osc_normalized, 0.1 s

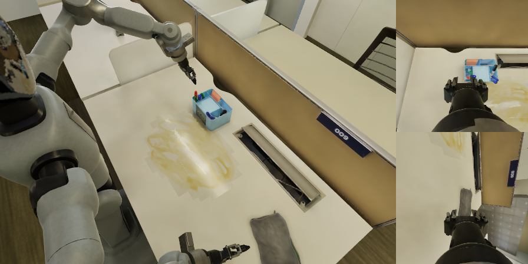R 363 -535 87, 79 -21 -57, 55 -15 82, 60. L 626 210 206, 35 -2 -94, 0 -100 2, 51. Camera 165 -551 976, 32 49 -81, 84 -54 0

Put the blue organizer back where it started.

done
